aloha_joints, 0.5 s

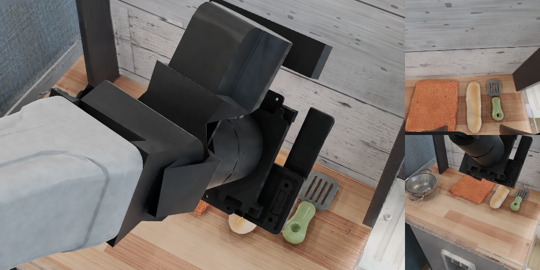R joints -9 76 42 -12 -5 -5, 326 -42 87, 69 -3 -72, -4 -100 0, 74. Camera 26 -172 600, 52 29 -81, 49 -87 0
[-0.160, 1.330, 0.731, -0.217, -0.081, -0.082, 1.00]

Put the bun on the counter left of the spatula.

[-0.160, 1.324, 0.746, -0.217, -0.081, -0.081, 1.00]
